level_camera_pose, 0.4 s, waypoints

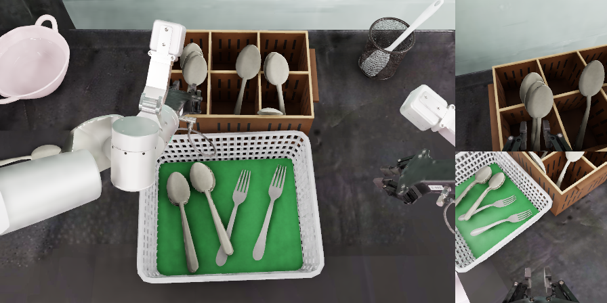R 244 712 279, -54 79 30, 56 7 83, 18. L -82 734 453, 17 61 78, 98 0 -21, 24. Camera 873, -1 91 41, 100 1 0
R561678320446579530556507583018 L480684363517561578598500479024

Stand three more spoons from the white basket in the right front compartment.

R527683318455586523575523563019 L461678346529570565589504455025
